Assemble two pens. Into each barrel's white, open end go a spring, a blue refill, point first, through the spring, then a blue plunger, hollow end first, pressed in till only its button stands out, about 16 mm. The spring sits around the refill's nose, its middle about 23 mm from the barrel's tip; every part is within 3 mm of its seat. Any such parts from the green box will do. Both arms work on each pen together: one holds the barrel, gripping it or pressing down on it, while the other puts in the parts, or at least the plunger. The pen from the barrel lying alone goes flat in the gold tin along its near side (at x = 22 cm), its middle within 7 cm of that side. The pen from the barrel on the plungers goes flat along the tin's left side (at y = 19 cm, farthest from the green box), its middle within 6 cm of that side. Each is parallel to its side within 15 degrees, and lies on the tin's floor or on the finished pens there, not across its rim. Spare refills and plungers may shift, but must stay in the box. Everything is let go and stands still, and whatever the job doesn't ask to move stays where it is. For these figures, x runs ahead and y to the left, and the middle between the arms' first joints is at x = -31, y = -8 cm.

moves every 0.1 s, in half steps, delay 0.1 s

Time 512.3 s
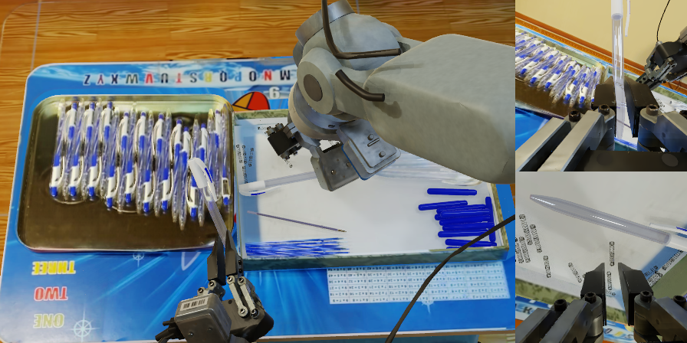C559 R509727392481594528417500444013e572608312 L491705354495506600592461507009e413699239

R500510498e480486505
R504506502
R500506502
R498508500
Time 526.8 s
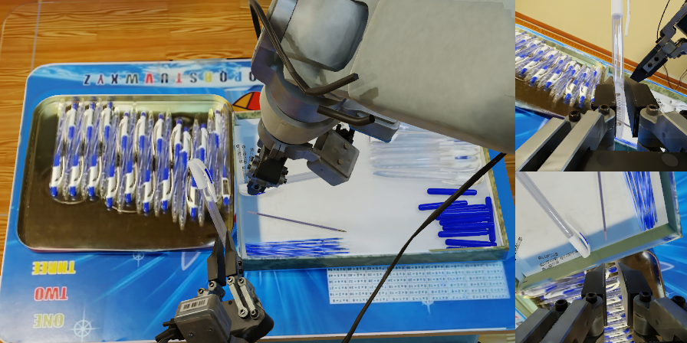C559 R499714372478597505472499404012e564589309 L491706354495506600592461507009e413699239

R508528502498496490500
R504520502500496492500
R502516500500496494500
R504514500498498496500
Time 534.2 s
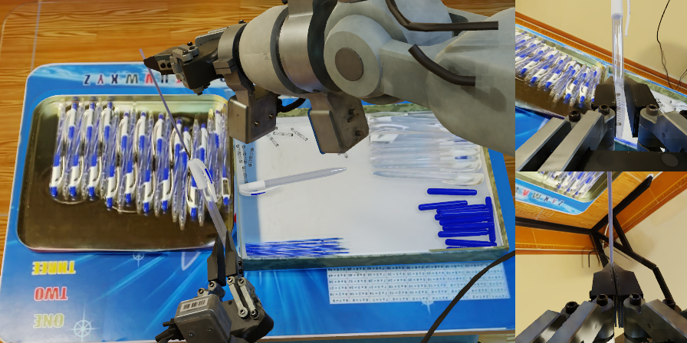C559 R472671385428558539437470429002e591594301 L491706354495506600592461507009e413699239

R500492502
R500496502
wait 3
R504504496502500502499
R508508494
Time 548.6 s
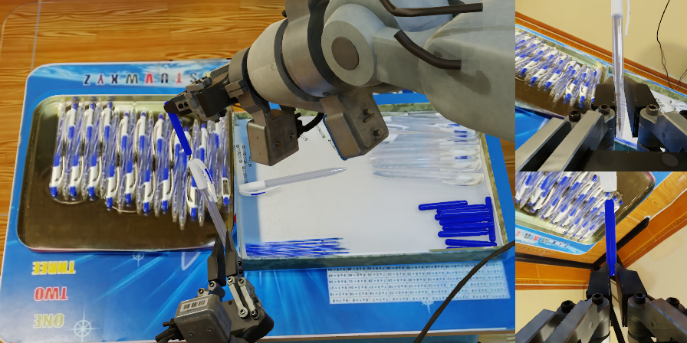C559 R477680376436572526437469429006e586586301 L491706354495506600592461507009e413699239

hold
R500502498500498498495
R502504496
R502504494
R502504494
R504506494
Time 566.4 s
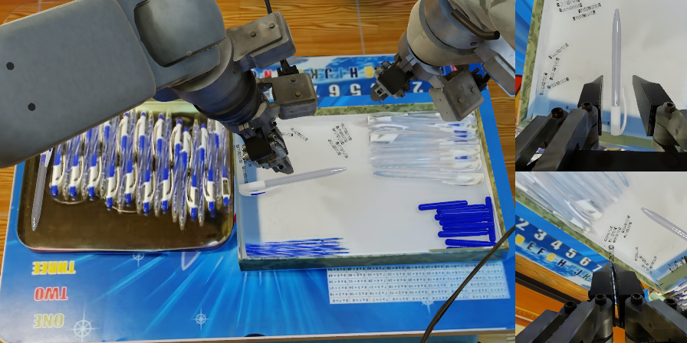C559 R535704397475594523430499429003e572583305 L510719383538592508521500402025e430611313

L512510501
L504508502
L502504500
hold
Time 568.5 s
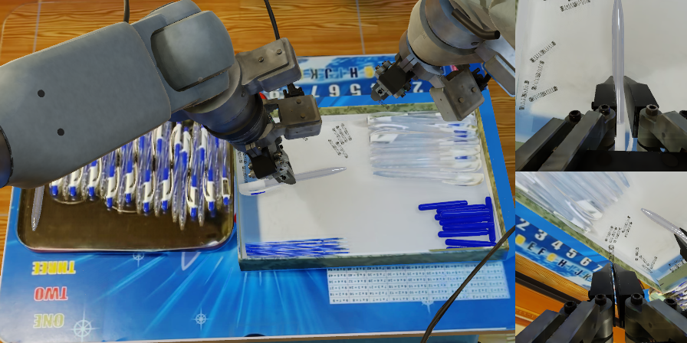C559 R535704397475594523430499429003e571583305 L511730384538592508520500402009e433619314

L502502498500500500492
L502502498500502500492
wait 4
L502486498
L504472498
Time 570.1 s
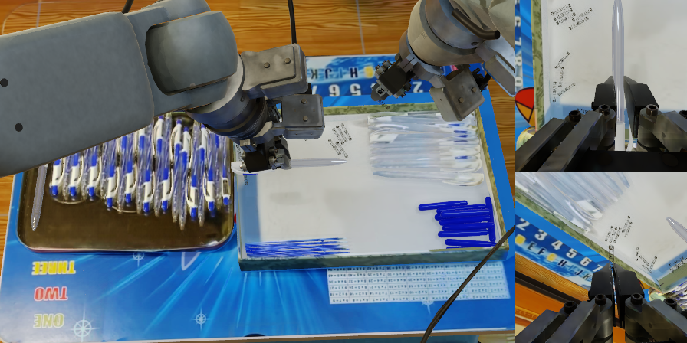C559 R535704397475594523430499429003e571583305 L508717381533592521500522402009e424605312

L487484477525526511492e467474487
L485484477525526511492
L487484479526526509492
L487484479526526509492
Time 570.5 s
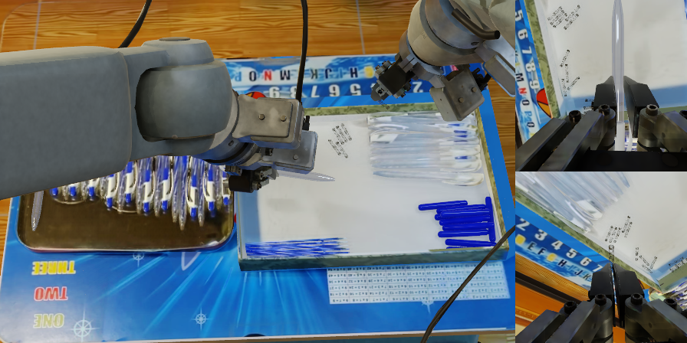C559 R535704397475594523430499429003e571583305 L505714378530590532480539410009e419599309

L483486477525524511492
L485486477527526511492
L483486479527526511492
L481488477525524511492
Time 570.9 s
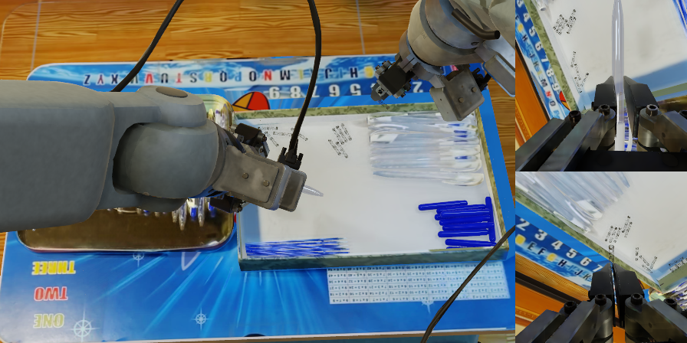C559 R535704397475594523430499429003e572583305 L501712375530585544461553425009e415594307

L483486479525524511492
R488494497502498504497 L483486481527526511492
R478488493502498508497 L481486481527524511492
R457480484505496518497 L481488481525522511492
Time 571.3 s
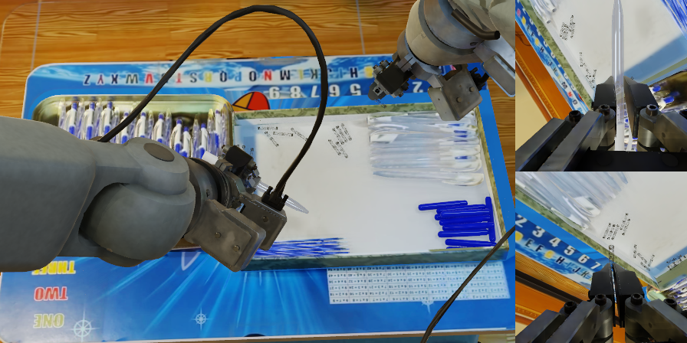C559 R534703397474593524431499428003e572583305 L499710372532579553447561442009e413590305

R443474481509492526497 L483488481522522509492
R457482480507494518497 L487490487514516505492
R455484480505494518497 L485492489514514507492
R441476479507492524497 L490486492520516507492
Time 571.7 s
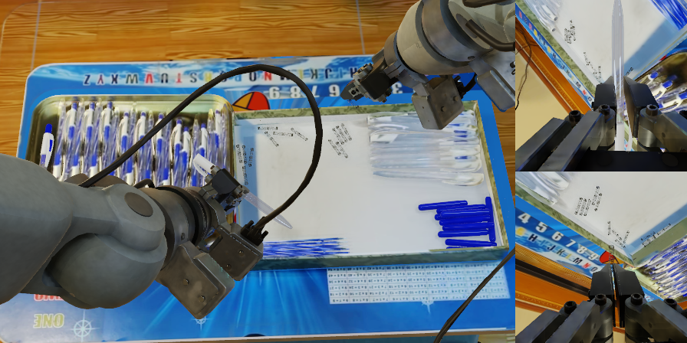C559 R523698394459587528435493424003e578581302 L496708369536572559435565461009e412587303

R445478479507494524497 L487490489516514507492
R443478475507494524497e539512488 L487492487516516507492
R437476475509492526497e541518488 L488486491520518507492
R443482475507492524497 L485492487516514507492
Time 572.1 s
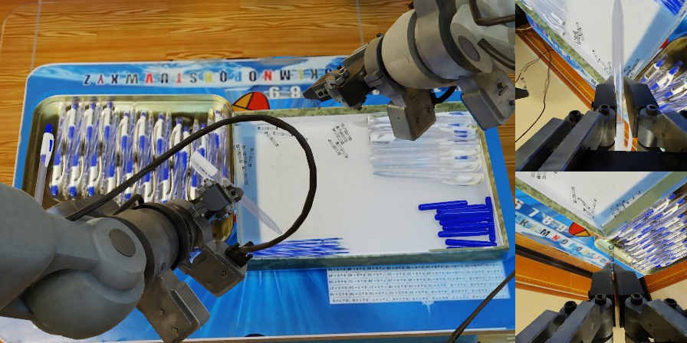C559 R512693391444578530440488421003e584582300 L494707367540566563429566476009e412585302

R443484471507492524497 L485490489516514507492
R439482471507492526497 L487488489518518507492
R445486471507494522497 L488490491516516507492
R443486471507494524497 L490492490514512505492
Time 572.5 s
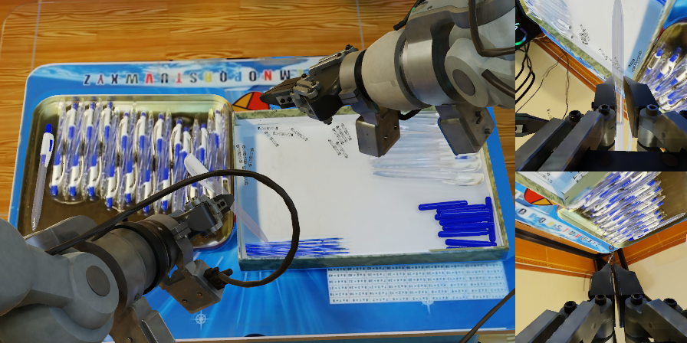C559 R499689385429563531448482416003e589586299 L491705364544560567423563494009e412583301

R439482471507492526497 L492490492514512505492
R445486473507492522497 L492494492512510505492
R447484472507492522497 L494492496510508504492
R447484474507494524497e514540505 L496492496508508504492
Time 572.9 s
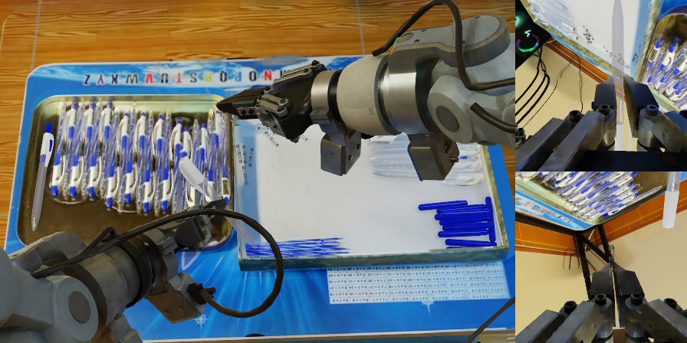C559 R487684381418548530456480413003e591591299 L490704362547556568421561505009e412582301

R453490474505494520497e512540505 L496492498508506504492
R467492482503496514497 L498492500506504502492
R477498483502498510497 L500496500
R483504481502498506497 L500496500
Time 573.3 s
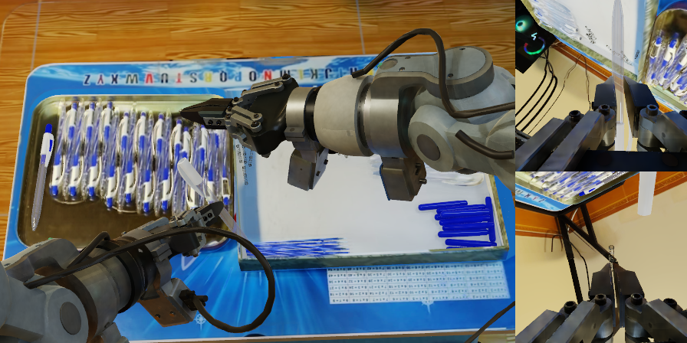C559 R479682377412538529461478411003e592596300 L489704362549554569420559509009e413582301

R487510479 L500494502
R489506484502500504497 L502494502e486504497
R489504486 L502496502e486506497
R491508486500498502497
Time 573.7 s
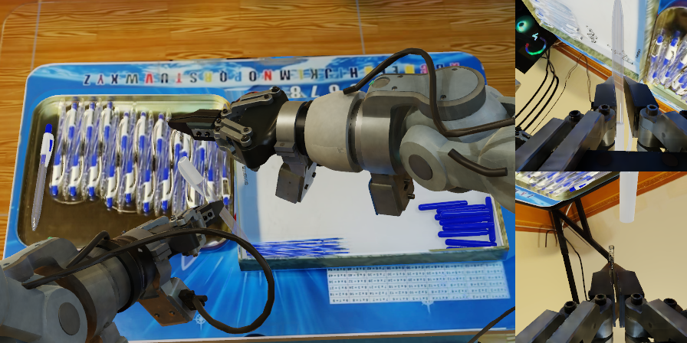C559 R477683373411536529462478410003e593598301 L489703362549554569420559510009e412582301

R491506488
R491506488500500504497
R492504490
R496504494
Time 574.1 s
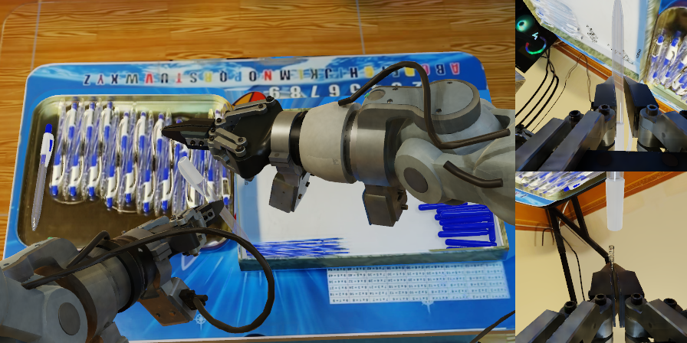C559 R475684371410534528463478410003e592599301 L489703362549554569420560510009e411583301

hold
hold
hold
R508508498
R514514493500498498497
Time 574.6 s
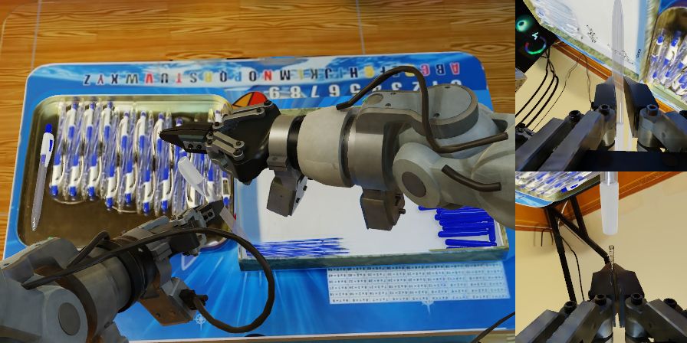C559 R475684371410533528463478410003e593599301 L489703362549554569420559510009e411583301

R514516493
R510510496
R508508498
R506506498
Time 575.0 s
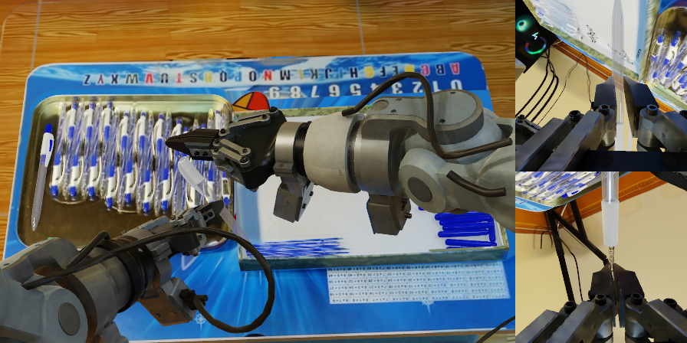C559 R477686370410534528464478409003e593600301 L489703362549554569420559510009e411583301

R504506498
R506506498
R506506498
R508510496
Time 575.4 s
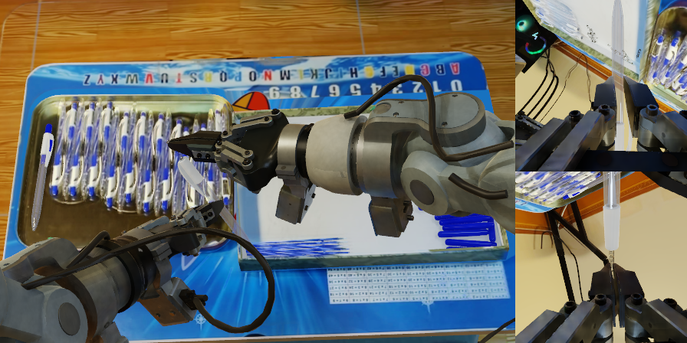C559 R477687370410534528463478410003e594600301 L489703362549554569420559510009e411583301

R510512492
R512514491
R508510494
R504504496
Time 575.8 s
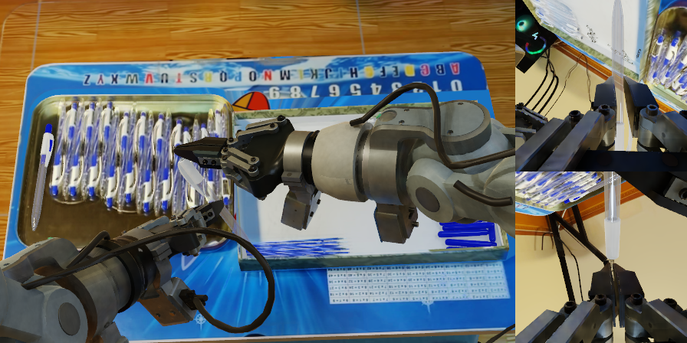C559 R479689369410534528463478410003e594601301 L489703362549554569420559510009e411583301

R502502498
hold
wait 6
R500500500500500500514
R500500500500500500509
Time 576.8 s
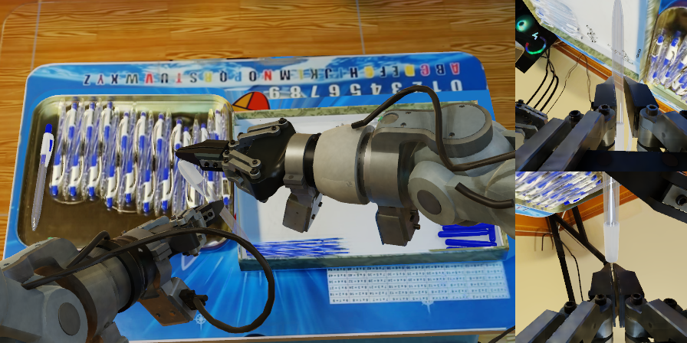C559 R479689369410534528464478410005e594601300 L489703362549554569420559510009e411583301

R500500500500500500507
hold
hold
hold
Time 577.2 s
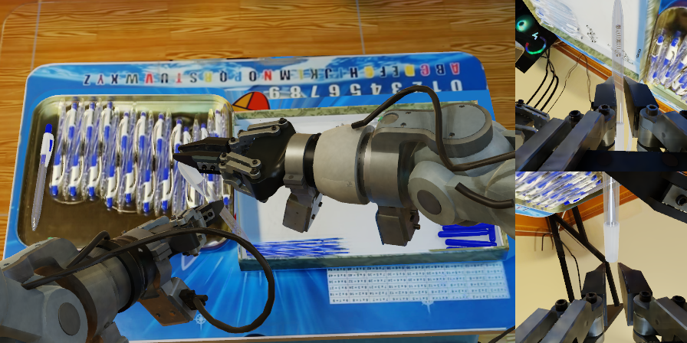C559 R479689369410534528464478410012e595601300 L489703362549554569420559510009e411583301

R508490502
R516478503500498496500
R525478515501494486500
R527480527503488476500
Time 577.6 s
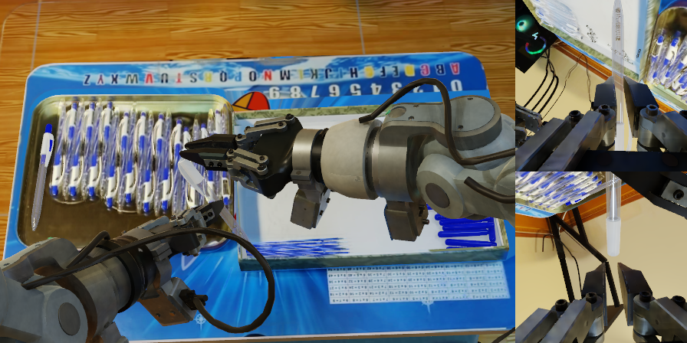C559 R481687369411537526464478409012e595599299 L489703362549554569420559510009e411583301

R532494533503486470500
R531500531505486468500
R529522513502486466500
R524534501502484466500
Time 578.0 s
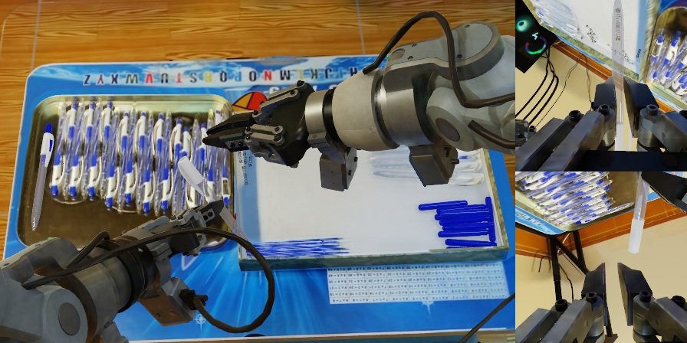C559 R488688373420557517471487405012e589590300 L489703362549554569420559510009e411583301

R522544491502482466500
R524546491502484466500
R524544491502484466500
R522544491500484466500
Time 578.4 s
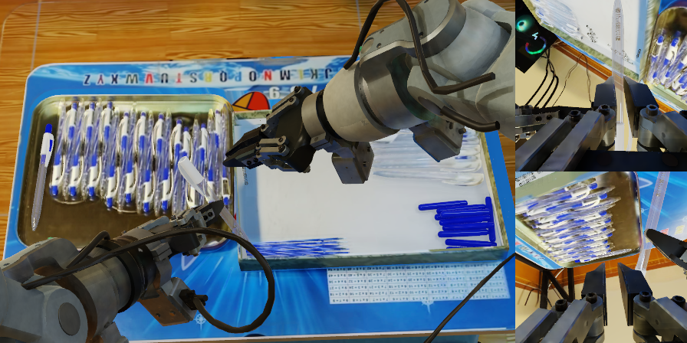C559 R493698370435575508481494402012e580585303 L489703362549554569420559510009e411583301

R522546491500484466500e457494514
R522546491502484466500e459498514
R518546489502484466500
R517546485500484466500
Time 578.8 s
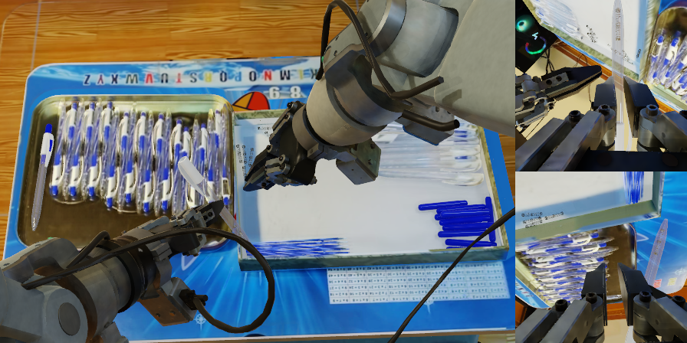C559 R498708367454589502491498400012e571584305 L489703362549554569420559510009e411583301

R521546487500484466500e455508514
R524544491503484468500e465516514
R506528494501490482500
R500524494500494490500
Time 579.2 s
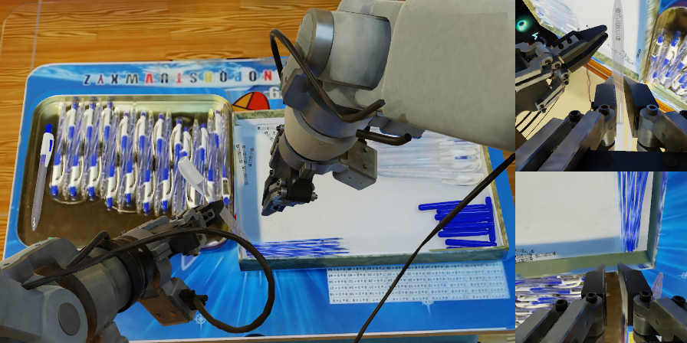C559 R502717365473596499501499400012e564586308 L489703362549554569420559510009e411583301

R506526498500496492500e504524510
R508528496500496490500e510530510
R502522496
R498514498502498496500
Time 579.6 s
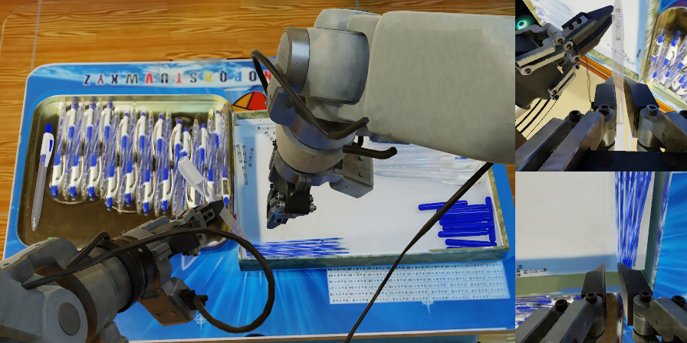C559 R504721364479598498504499400012e563589310 L489703362549554569420559510009e411583301

R502514500
R502514498500498496500e510522506
R502516496500498496500e516528505
R498514498500498498500
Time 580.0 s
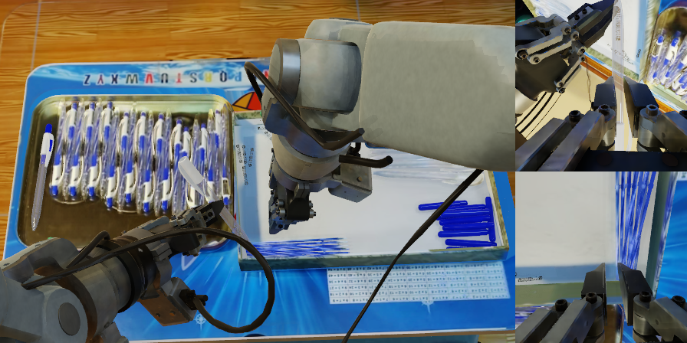C559 R505725363482598498505499400012e563592310 L489703362549554569420559510009e411583301

R496508500
hold
Re506508502
Re506508502
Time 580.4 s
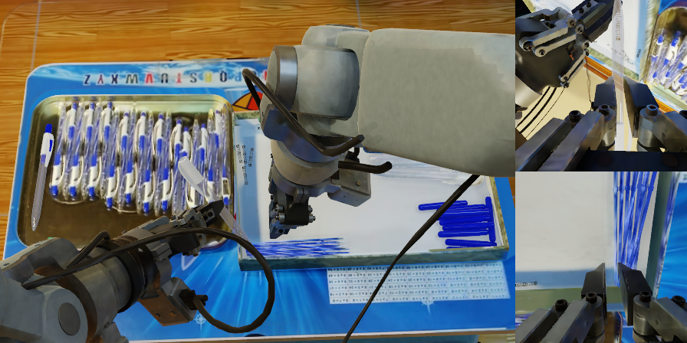C559 R505726363483599499507500400012e564594311 L489703362549554569420559510009e411583301

hold
hold
hold
R502504500500502498500
R502510498500504498500
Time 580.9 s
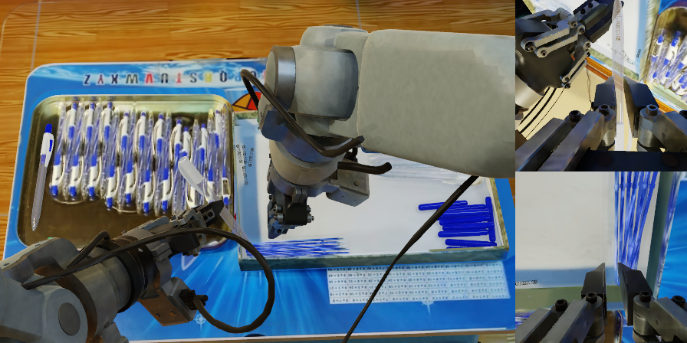C559 R505726363483599499506500400012e565595311 L489703362549554569420559510009e411583301

R498514498
R496516498e514524503
R496512500e516526503
R498510498
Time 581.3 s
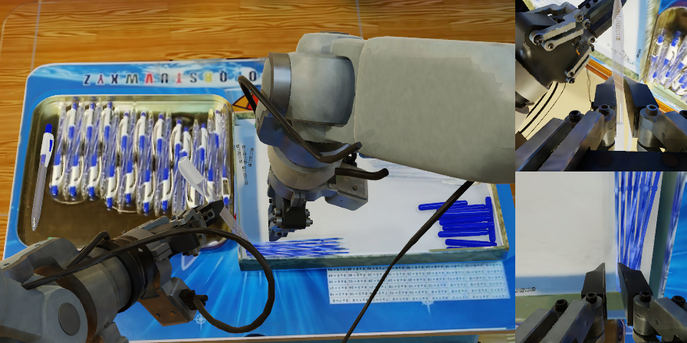C559 R505729363484599499505500400012e566598311 L489703362549554569420559510009e411583301

R500506500
R500506500
R500508502
R500508502e512518501
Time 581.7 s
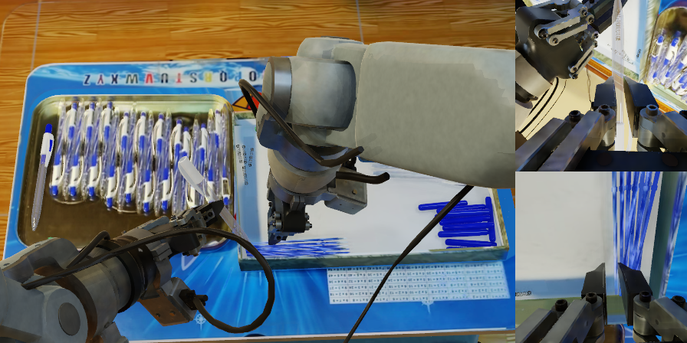C559 R504730363484599499504499400012e567600312 L489703362549554569420559510009e411583301

R500506500e512516501
R500506496
R502506496500500500488
R502506496500500500488
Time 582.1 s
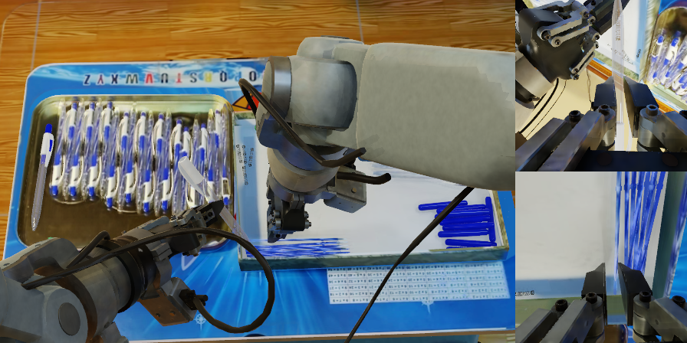C559 R504730364483599499504500400007e568601312 L489703362549554569420559510009e411583301

R502506496498500500494
R502504496
R502504496
R500504498
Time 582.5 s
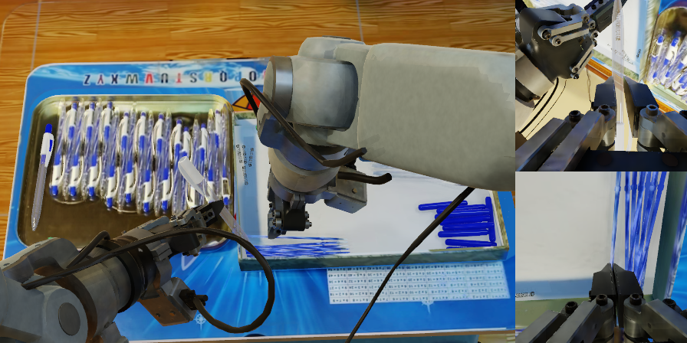C559 R504730364483599499504500400002e568601312 L489703362549554569420559510009e411583301

R500504498
R502504496
R502504496
R500504498
R500504498
R502504496
R502504496
R500504498
R502490498
R504474500
R498442506500502504498
R491418516502506510498
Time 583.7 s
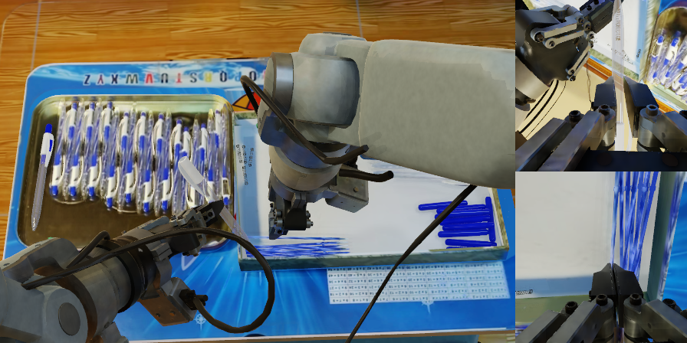C559 R505727363483599498504499400002e569600311 L489703362549554569420559510009e411583301

R467414526501512522498
R451424528499516530498
R447430528500518534498
R447430532500518534498
